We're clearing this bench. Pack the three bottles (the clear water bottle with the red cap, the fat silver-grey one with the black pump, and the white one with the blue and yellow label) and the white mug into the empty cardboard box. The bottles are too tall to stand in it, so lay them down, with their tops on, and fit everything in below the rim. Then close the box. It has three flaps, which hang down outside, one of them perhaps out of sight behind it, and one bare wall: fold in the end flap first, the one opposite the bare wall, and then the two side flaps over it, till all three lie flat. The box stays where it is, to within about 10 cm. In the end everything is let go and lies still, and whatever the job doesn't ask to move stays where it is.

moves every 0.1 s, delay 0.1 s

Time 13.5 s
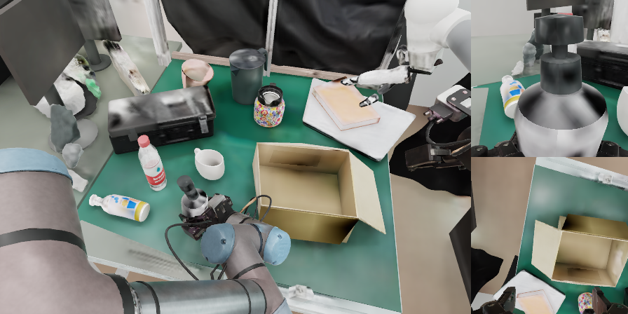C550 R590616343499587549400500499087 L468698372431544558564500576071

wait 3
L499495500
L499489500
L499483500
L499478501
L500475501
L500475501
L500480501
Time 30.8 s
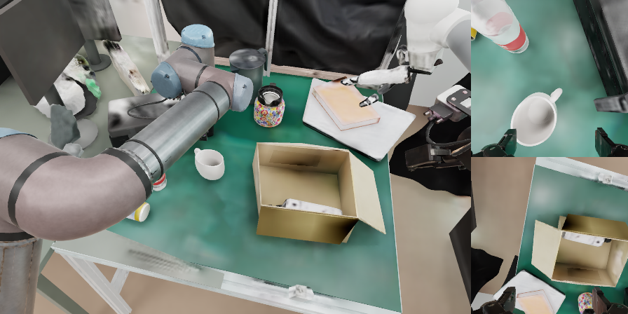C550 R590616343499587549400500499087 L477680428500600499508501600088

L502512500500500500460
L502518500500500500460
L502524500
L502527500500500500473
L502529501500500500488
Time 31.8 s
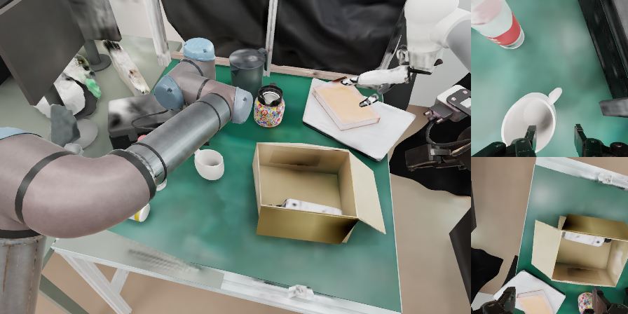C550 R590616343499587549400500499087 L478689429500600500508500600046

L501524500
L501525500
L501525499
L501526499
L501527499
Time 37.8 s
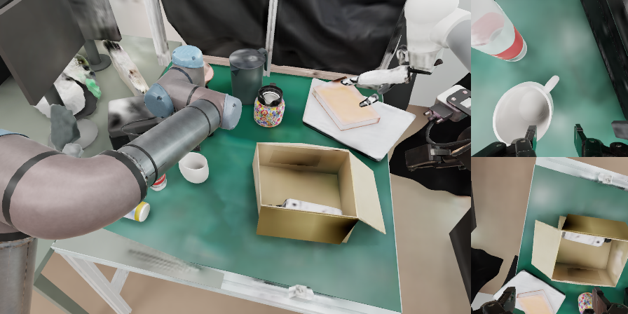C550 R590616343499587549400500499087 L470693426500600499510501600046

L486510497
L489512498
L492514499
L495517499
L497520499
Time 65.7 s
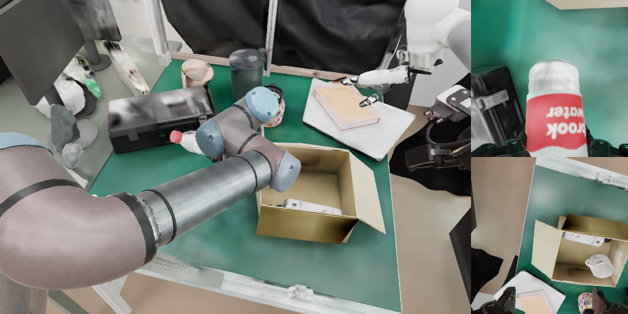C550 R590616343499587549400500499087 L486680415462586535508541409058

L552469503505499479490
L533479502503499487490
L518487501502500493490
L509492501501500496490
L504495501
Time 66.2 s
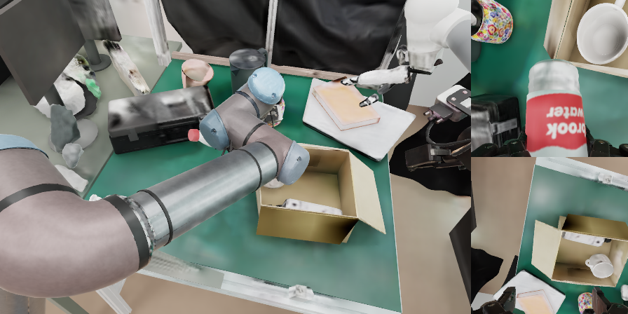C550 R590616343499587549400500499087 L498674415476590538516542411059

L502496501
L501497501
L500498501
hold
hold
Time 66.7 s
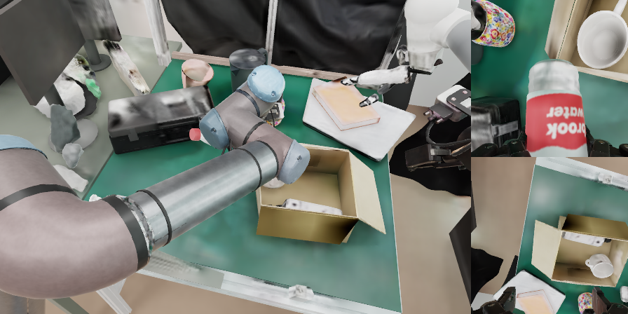C550 R590616343499587549400500499087 L499673415478590538517542411058

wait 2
L513504498500500497490
L550512493499502488490
L600520484498504475490
L649526471496507464490
L630522473496507469490
L646518462494509465490
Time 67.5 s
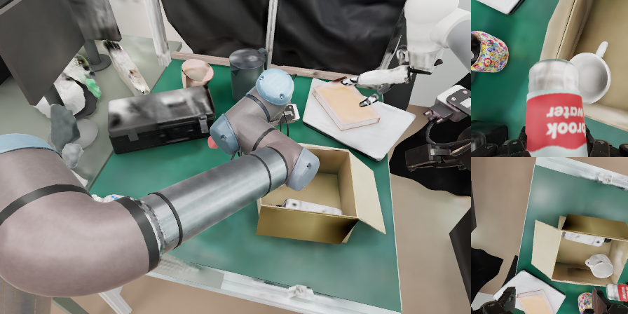C550 R590616343499587549400500499087 L518676412495593537521537410058

L606512469495507474490
L610509463494508473490
L592506466494507478490
L569504473495506484490
L545503481497504489490
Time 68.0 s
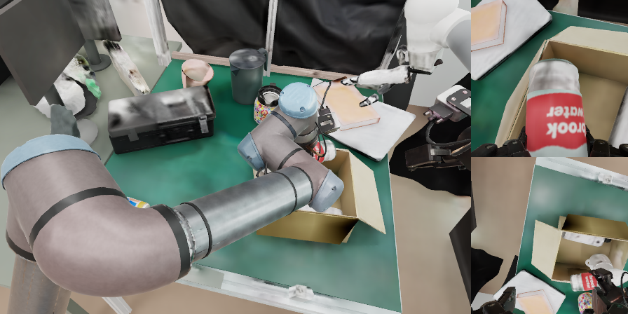C550 R590616343499587549400500499087 L552679401525592530523525406058

L525503489498502494490
L513503494499501497490
L507503496
L504503497
L502503498
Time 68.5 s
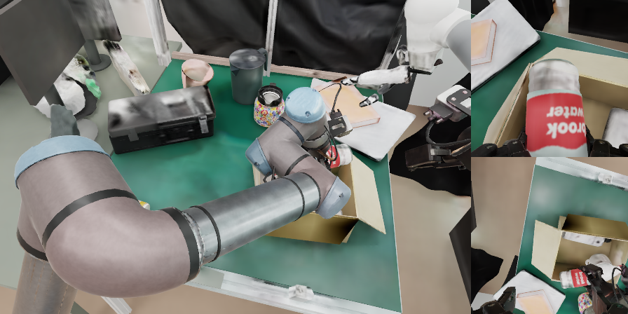C550 R590616343499587549400500499087 L561679397532591528522521405058

L501502499
hold
hold
hold
hold
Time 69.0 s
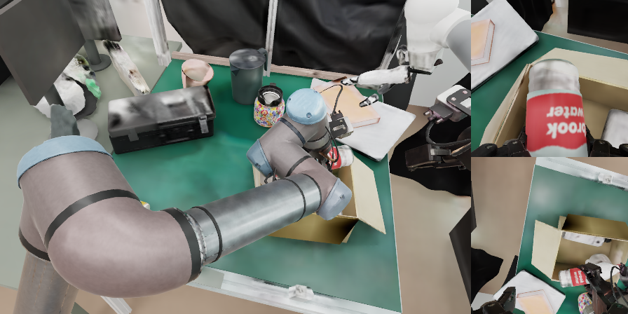C550 R590616343499587549400500499087 L561680397532591527522521405058

hold
L497503501
L496505501500501500490
L496507501
L496507502
L497507501
L497506501500501500490
L498506501
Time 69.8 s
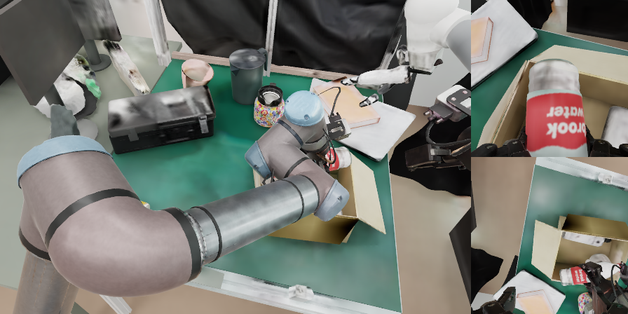C550 R590616343499587549400500499087 L560682397532591527521521405058

L498506501
L499511502
L499515502
L499519502
L499522503
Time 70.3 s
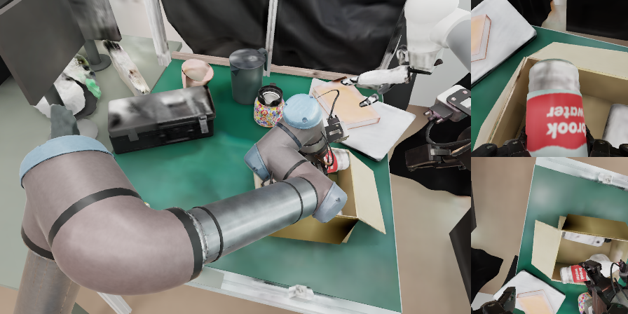C550 R590616343499587549400500499087 L560684397532591527521521404058

L499524503
L499524503
L500520502
L500520502
L500521502
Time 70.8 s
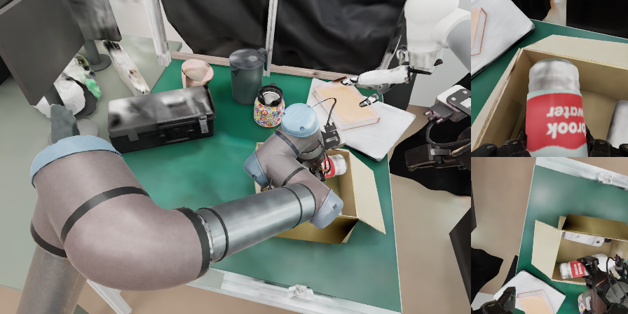C550 R590616343499587549400500499087 L560691398532591527521521404058

L499522502
L499523503
L499524503
L499524503
L499520502
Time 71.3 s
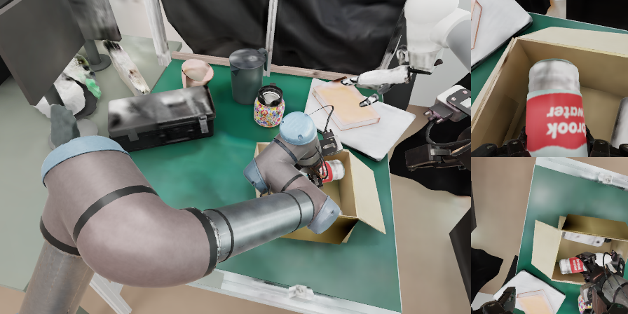C550 R590616343499587549400500499087 L560698398532591527521521404058

L499520502
L499521502
L500522502
L500523502
L500524503
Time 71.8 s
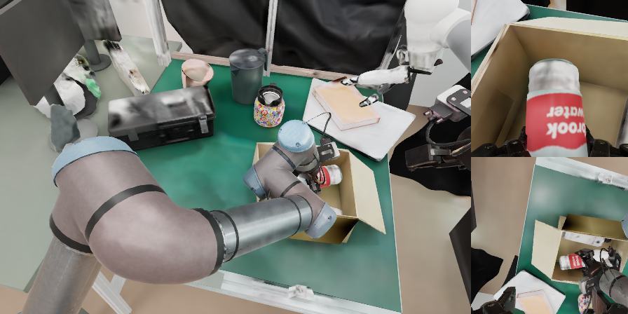C550 R590616343499587549400500499087 L560705399532591527521521404058

L499524503
L499520502
L499515502500501500514
L499509501500501500509
L500505501500500500509
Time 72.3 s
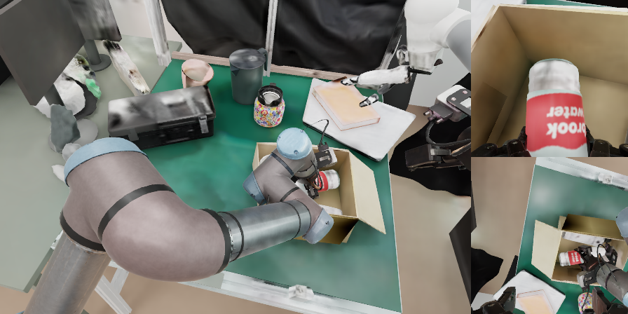C550 R590616343499587549400500499087 L559711399532591527521521404058

L500502501500500500509
L500501501500500499506
hold
hold
hold
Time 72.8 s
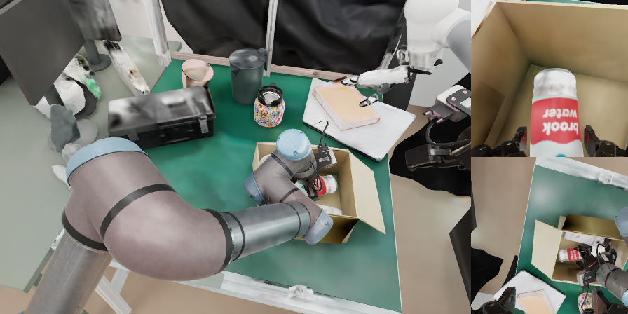C550 R590616343499587549400500499087 L560712399532591526520521404067

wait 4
L500494498
L500488497
L501482496
L502476495
L502479496
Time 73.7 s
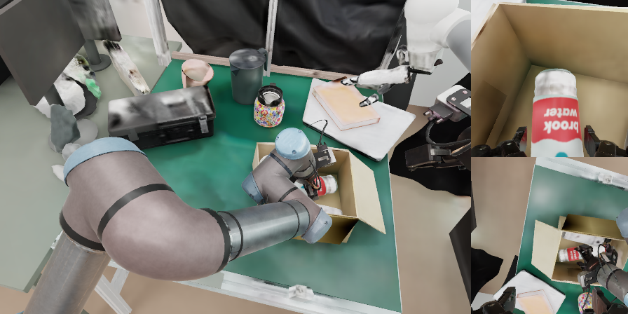C550 R590616343499587549400500499087 L559710399533591526521520404067

L502478496
L502477496
L502480497
L503478497
L503477496
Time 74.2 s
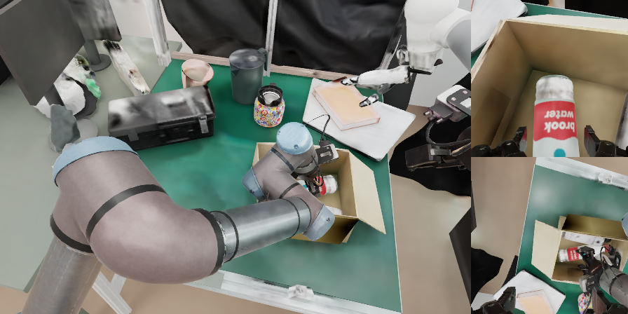C550 R590616343499587549400500499087 L559705398533591526520520404067

L503479497
L503478497
L502476497
L502479498
L502478498
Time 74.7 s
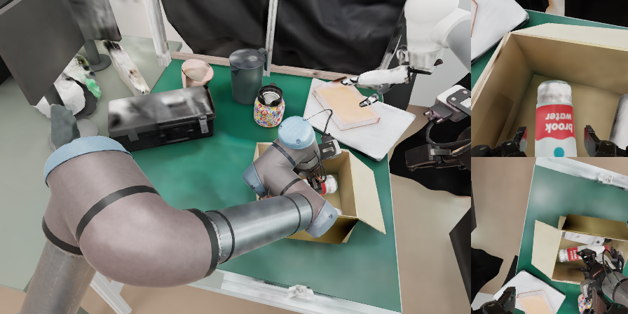C550 R590616343499587549400500499087 L560699397533591526520520404067

L502476498
L502475497
L502473497
L502472497
L502475497
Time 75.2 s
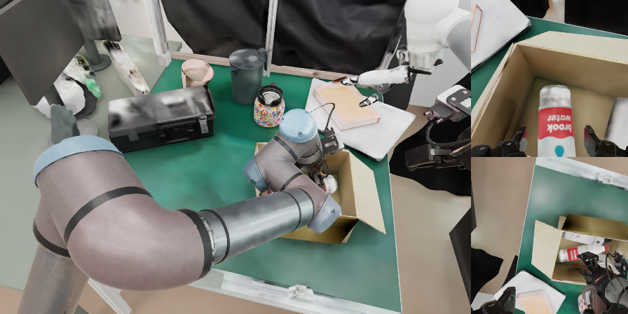C550 R590616343499587549400500499087 L560692396533591526520520404067

L502474498501500500520
L502474498501500500520
L502473497501500500520
L502472497500500500520
L502472497500500500506
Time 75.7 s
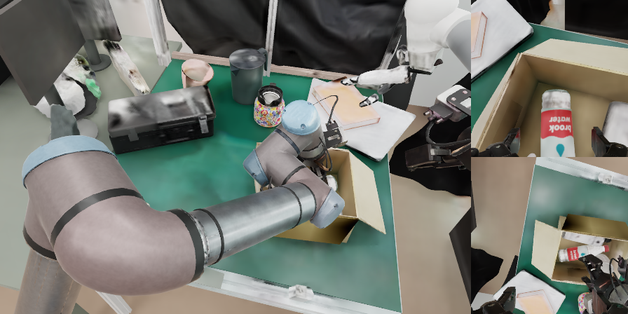C550 R590616343499587549400500499087 L560686396533591527520521404084

L502472497
L502478498
L502484498
L502489499
L502493499
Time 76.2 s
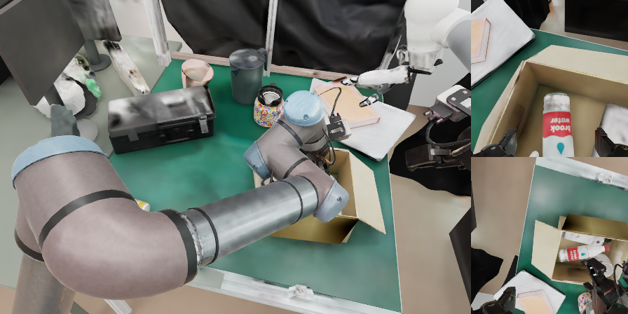C550 R590616343499587549400500499087 L560680395532591526520520404087

L502495499
L501495499
L501496499
L501497500
hold
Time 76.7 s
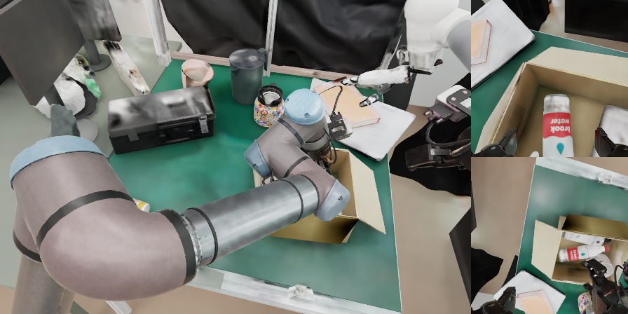C550 R590616343499587549400500499087 L560679395532591526520521404087

hold
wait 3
L495502502
L482502507500501502500
L462504515500503504500
L436506523499504506500
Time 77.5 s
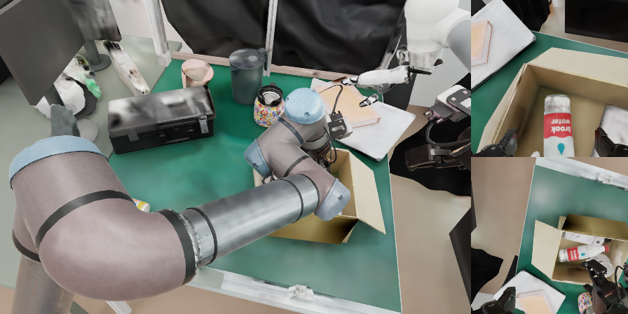C550 R590616343499587549400500499087 L559679396532591527520521404087

L410507530498506509500
L384509533497508511500
L362510533496510512500
L388508525497508509500
L375509520496509509500
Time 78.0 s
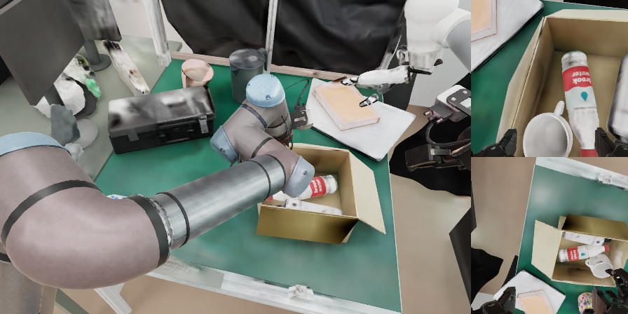C550 R590616343499587549400500499087 L528681406524594523510521403087

L362509513495510509500
L388507508495509507500
L371508501494510507500
L359508492493511506500
L386507491494509505500
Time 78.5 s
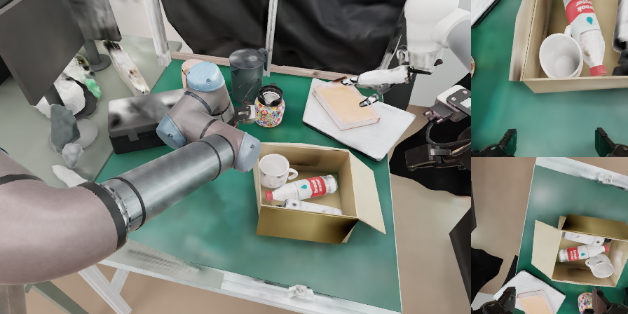C550 R590616343499587549400500499087 L495683411519597517500517401087

L373507482493510504500
L367508473492511503500
L393506476493509502500
L386506466493510501500
L386506458492510500500
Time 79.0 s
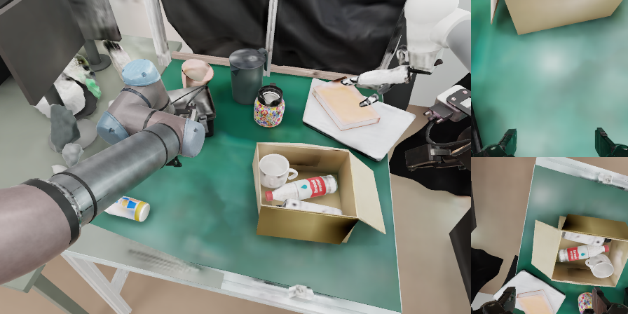C550 R590616343499587549400500499087 L457685407516598508489510401087

L382506449492511498500
L408505458494509498500
L414504455494508497500
L423503454495508497500
L429503454495507496500
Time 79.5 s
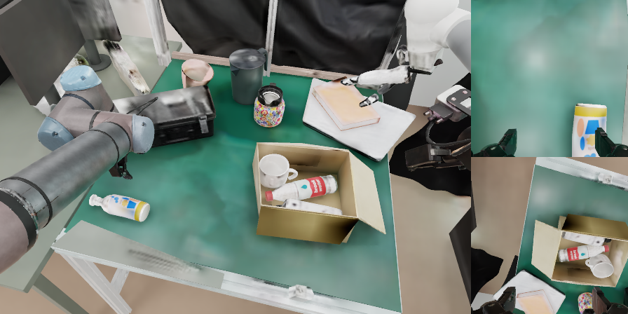C550 R590616343499587549400500499087 L424686395517599499479503402087

L439503458496506497500
L454502467497505497500
L470502477498503498500
L483501486
L491501492
